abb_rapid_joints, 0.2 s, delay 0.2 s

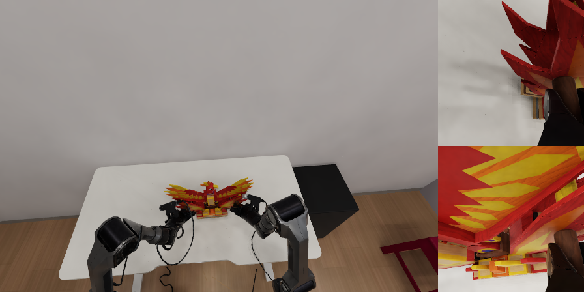R joints 19 114 -25 -8 -49 42, 342 -163 120, 69 36 -63, -4 -84 -54, 18. L joints -43 115 -38 -36 -35 -19, 338 83 119, 70 -24 -67, 7 -91 40, 17. Camera -61 -56 1073, 63 -4 -77, -8 -100 -1
T_ROB_R: MoveAbsJ [18.5,114.2,-24.7,-8.2,-49.5,42.3], vmax, fine, tool0;
T_ROB_R: g_MoveTo 17.5;
T_ROB_L: MoveAbsJ [-43.3,114.9,-37.5,-35.9,-35.3,-18.7], vmax, fine, tool0;
T_ROB_L: g_MoveTo 17.5;

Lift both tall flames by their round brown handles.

T_ROB_R: MoveAbsJ [21.4,112.3,-25.4,-9.9,-51.2,47.5], vmax, fine, tool0;
T_ROB_R: g_MoveTo 3.5;
T_ROB_L: MoveAbsJ [-46.2,112.9,-40.2,-37.1,-34.0,-17.9], vmax, fine, tool0;
T_ROB_L: g_MoveTo 2.4;
